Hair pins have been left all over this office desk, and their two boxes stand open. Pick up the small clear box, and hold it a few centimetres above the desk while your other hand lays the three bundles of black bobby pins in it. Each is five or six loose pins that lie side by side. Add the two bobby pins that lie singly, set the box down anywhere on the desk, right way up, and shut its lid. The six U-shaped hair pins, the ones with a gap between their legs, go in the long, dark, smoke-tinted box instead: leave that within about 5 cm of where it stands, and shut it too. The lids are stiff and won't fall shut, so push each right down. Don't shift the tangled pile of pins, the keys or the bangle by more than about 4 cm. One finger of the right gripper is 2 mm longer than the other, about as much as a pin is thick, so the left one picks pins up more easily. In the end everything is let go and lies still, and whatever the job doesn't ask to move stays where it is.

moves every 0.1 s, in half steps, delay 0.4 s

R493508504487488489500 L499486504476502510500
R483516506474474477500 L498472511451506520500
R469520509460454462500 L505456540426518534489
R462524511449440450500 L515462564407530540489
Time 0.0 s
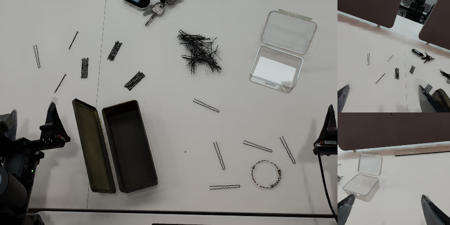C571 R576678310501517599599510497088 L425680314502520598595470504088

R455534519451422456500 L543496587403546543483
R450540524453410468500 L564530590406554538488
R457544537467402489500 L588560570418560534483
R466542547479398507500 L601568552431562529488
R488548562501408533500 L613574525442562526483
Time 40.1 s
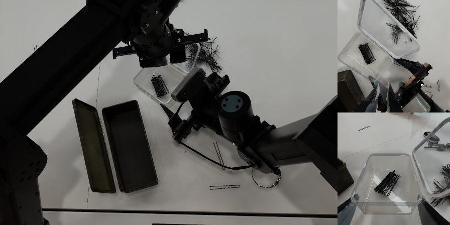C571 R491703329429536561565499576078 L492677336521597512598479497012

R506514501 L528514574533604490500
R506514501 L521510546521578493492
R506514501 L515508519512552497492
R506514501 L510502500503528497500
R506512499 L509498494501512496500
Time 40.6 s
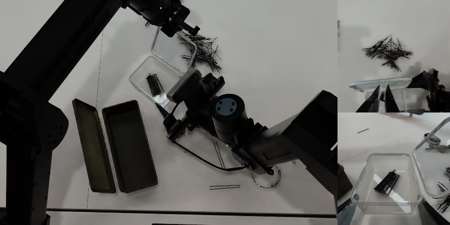C571 R489704330429534562566500575078 L497679357538592513564484425008

R506512499 L507500494499506496500
R506512499 L508498498
R506512499 L508494498
R506510499 L507496496
R506510499 L505498497
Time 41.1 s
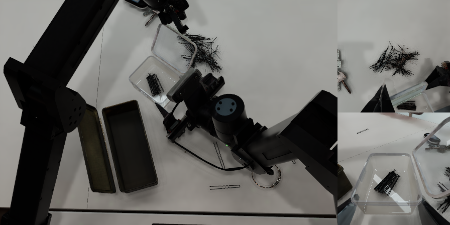C571 R489704330429534562566500575078 L498681362542591508540490409000

R504510499 L504498499
R504508499
R504508499
R504508499
R502506500
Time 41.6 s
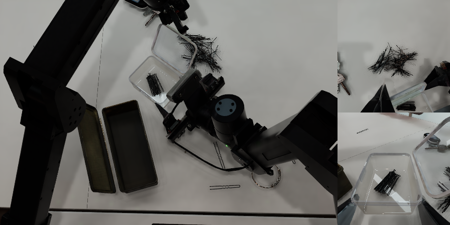C571 R489704330430534563566500575078 L499681361543590507538489408000

R502504500
hold
hold
hold
R498496500
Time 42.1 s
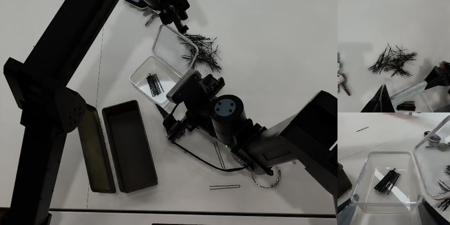C571 R489705330430535562567500575078 L499681361543590507538489408000

R498496500
R498496500
R498496500
R498496500
R498496500
R498496500
R498496500
R498496500
R498496500 L502526501
R498496500 L505552503
L486536485
L468498467
L449478450
L446484445
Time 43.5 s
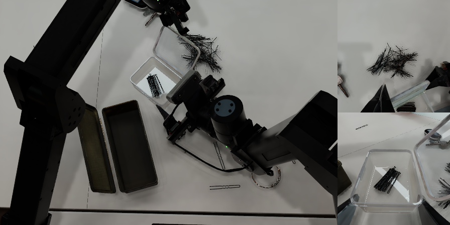C571 R489706330431536562567500575078 L500685361543590506538488408000

L446492445
L446494445
L446508447
L449518448
L457536455
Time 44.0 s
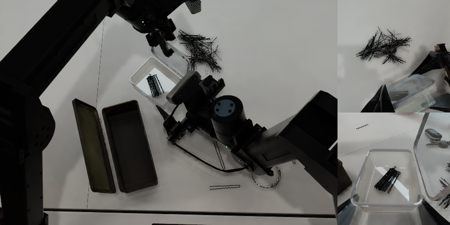C571 R489706329430536562566500575078 L491685351544590506537488408000

L460546460
L471558472
L479564480
L488552494
L496536501
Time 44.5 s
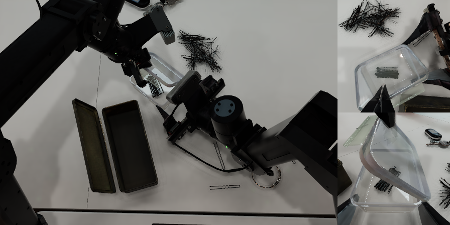C571 R489706329430536562566500575078 L479691336544590506537488408000

L497520505
L490518500
L487518497498498509500
L487518497498498509500
L487518497498498509500
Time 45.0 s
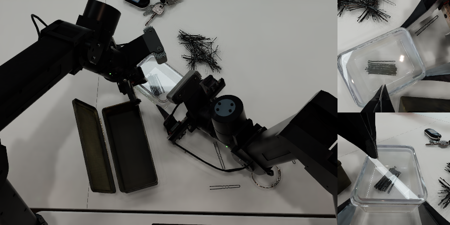C571 R489706330431536562567500575078 L477699334547588508537488408000

L487518497498498509500
L487516497497498507500
L489516496497498507500
R498498500500500502514 L489516496497498507500
R500500500500500502511 L489516496497498507500
R500498500500500502509 L487516497497498507500
R498496499 L487516497497498507500
R497498497 L489516496498498509500
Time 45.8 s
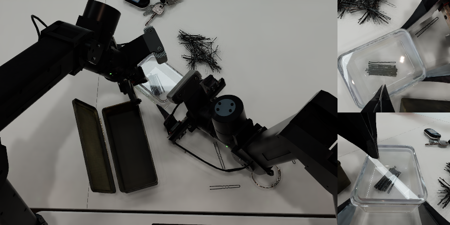C571 R489706330431536562567500575078 L478699335547588508536489408000

R497498497 L489516496498498509500
L487516497497498507500
L487516497497498507500
L489516496497498507500
R518496481 L489516496498498509500
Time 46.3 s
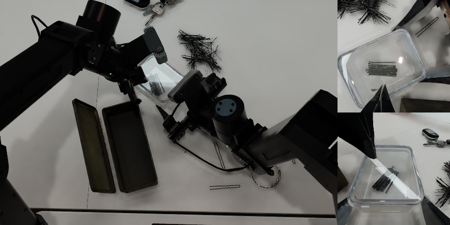C571 R490706330431536563568499574087 L478699335547588508536489408000

R537494465 L489516496497498507500
R543484457493512506500 L487516497497498507500
R539476458484526512500 L489516496497498507500
R537470454464556521487 L489516496497498507500
R540470450447580527487 L489516496497498507500
R544476444437592531483 L487516497498498509500
R555488444433598530489 L487516497498498509500
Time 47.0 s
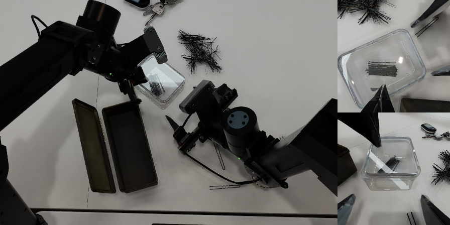C571 R496705323433537564570503572087 L478699335547588508536489408000

R556496442433598530484 L489490496497498507500
R559502437433600528489 L489464496497498507500
R562506430433600528484 L518458488500518516514
R565508427434600526489 L553458481505536521508
R564516423434598526484 L577482470505554530511
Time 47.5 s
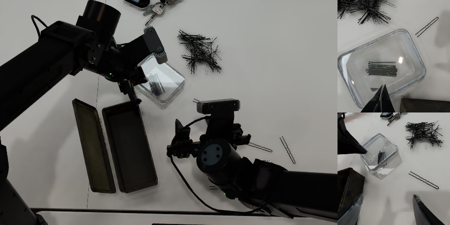C571 R502696310465555576590542512063 L477699335547588508537489408000

R559522418433596528489 L578504465504558536506
R554526422435594528485 L579514467508564541514
R547522427437594527490 L581516469510568541510
R533526449459564516493 L575526470509564539505
R523534466477536505500 L569536471507560537500
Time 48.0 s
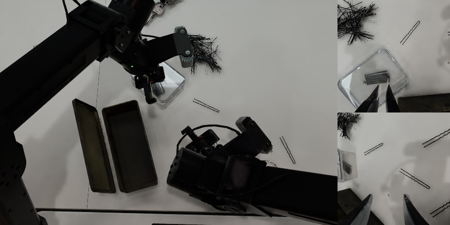C571 R511696294496586551554545429038 L488692332533594501514496401011

R517524484490514500500 L543544480505544530500
R509510494496506499500 L517544486503528520500
R508502498 L501524496502512510500
R510500498 L497504505
R510500498 L497496505
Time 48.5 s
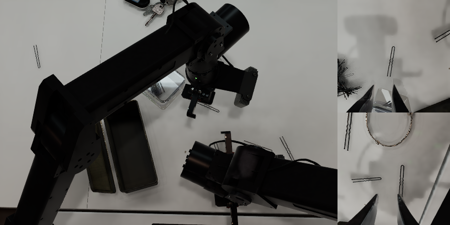C571 R518703282499598520504520402025 L510699326505600498464500407023

R512500497 L497496503
R510500498 L497496503
R506500499 L497496503
L498496500
hold
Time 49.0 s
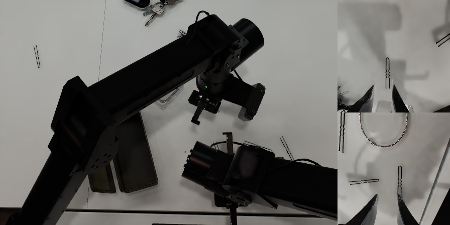C571 R518704281499598519502519402025 L511704324499600499456498410023

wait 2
R497514495502502500500 L498514499
R491528488502504500500 L494532499500502500500
R489534486502506500500 L496536501
R489530490500506500500 L499528504501504498500
R493522497 L503520503
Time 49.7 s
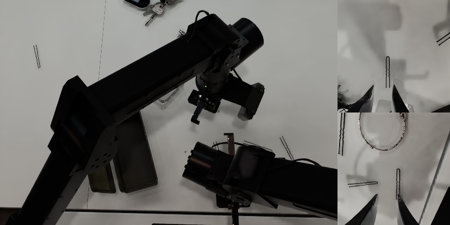C571 R519704281500598518502518402025 L510705324498600499456498410023

R496518501 L502516501
R498516500 L502516501
R498516500 L500520500
R498512500 L500514500500500500477
R498512500 L500512500500500500477
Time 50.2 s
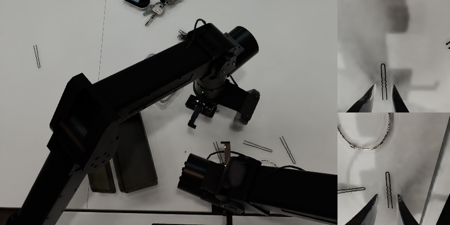C571 R517710279502598518500518402025 L509711324498600499454498411023

R498512500502500501475 L500512500500500500489
R498512500502500501475 L500512502
R499510504502502501489 L500512502
R500510500 L500512502
R500510500 L502512501
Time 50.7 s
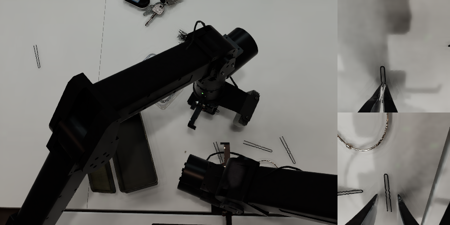C571 R517711278501598518500518402018 L509711324498600499454498411004

R500510500 L502512501
R500510498 L500496502
R500510498 L500480502
R500510500 L500446502
R500510500 L500418498
R500510500 L497440497
R500510500 L494472493
R500510500 L494494493
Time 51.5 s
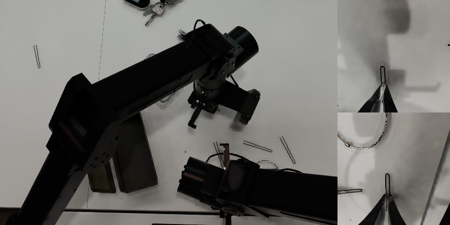C571 R517711278501598520500520402004 L510709325499600500454499411004

R500510500 L497498495
R500510500 L499498496
R500510500 L499496496
R500510500 L500496498
R500510500 L500496498
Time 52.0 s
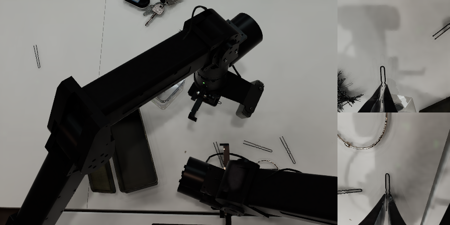C571 R517711278501598520500520402004 L510701325499600499454499411004

R500510500
R500510500
R500510500
R500510500
R500510500
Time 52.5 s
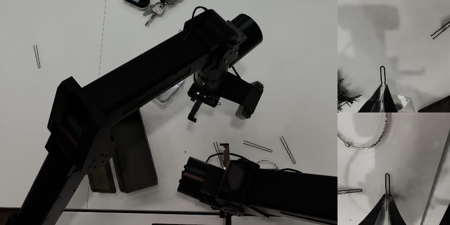C571 R517711278501598520500520402004 L510701325498600499454498411004

R500510500 L484476493501476504497
R500510498 L468454487504450509497
R500482500 L435446476508418515497
R498454500 L410452468508396517497
R498444499497482503497 L390472462510382518497
R497452497495464503497 L384488461511380520497
R499464494493446504497 L391500464513380520497
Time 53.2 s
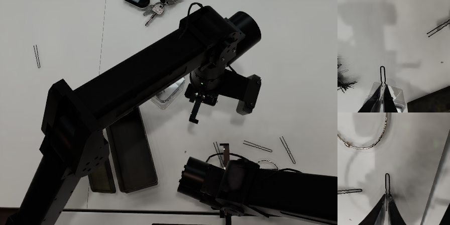C571 R517711278501598519500519402004 L506695323495600501472499404004

R495468497491436506497 L400506468513382520497
R493470496492430508497 L409526470512402516497
R491470496492428510497 L415544471509424512497
R491472496494434510497 L447560486508458506497
R493474496494440510497 L477570499504482501497
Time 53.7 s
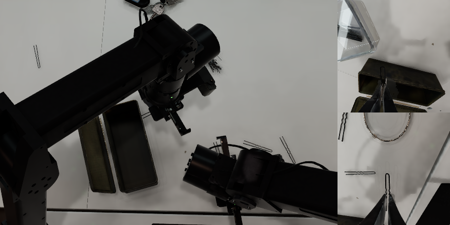C571 R517701279494599516520517403004 L481689313480598498556509417004

R495484495497462505497 L496564507504496499497
R495492495499482502497 L497556505
R495498497499494502497 L499536504
R496498499 L499518504
R496498499 L499508504
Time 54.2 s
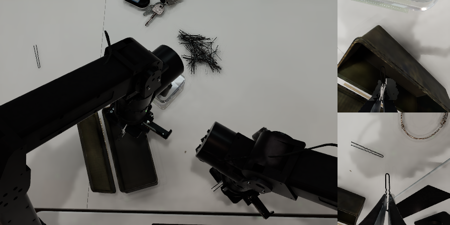C571 R516695279483598505561515422004 L467700307476597493583517447004

R496498499 L497506503
R496498499 L497506503
R496500501 L497506503
L497504503
hold
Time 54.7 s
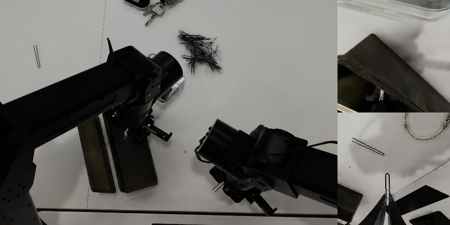C571 R516694279482598504564515425004 L467705308477597493584517448004

hold
hold
hold
hold
hold
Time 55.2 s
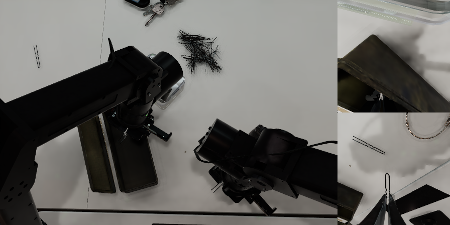C571 R515694279481598504564515425004 L466706308476597493584517448004

L500500500500500500514
L500498500500500500511
L504466499500500500507
L506434501
R471490509500494500497 L499426531501490498500
R442478518498488500497 L487432560501482498500
R404474527499480502497 L466462598503470495508
R384476529497474503497 L451486616503464493508
R372490532497470503497 L426502612506458490506
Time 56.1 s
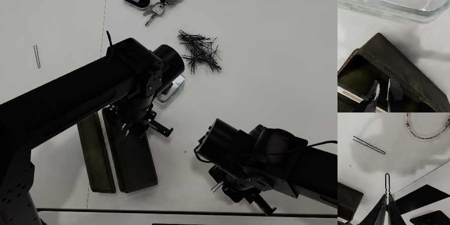C571 R515694279481598504565515425004 L468699310476597494584517448014

R372502534496470501497 L406508598507456488500
R391524527496474501497 L389512579507456486500
R408538521496476501497 L381516571509458486500
R447552510498484500497 L377516564509458488500
R476562502500492500497 L377516564511458487500
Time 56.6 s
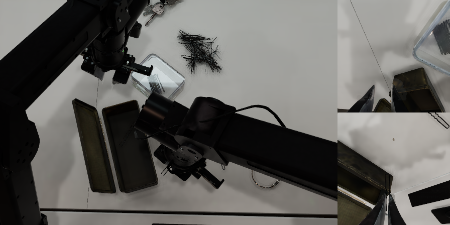C571 R488689288478598499576516437004 L455693334483598493596515475022

R491556496 L379516561511460487500
R491550498 L379516561511460487500
R494528499 L418526544508472490500
R496510499 L455536527504484493500
L493524516503496495500
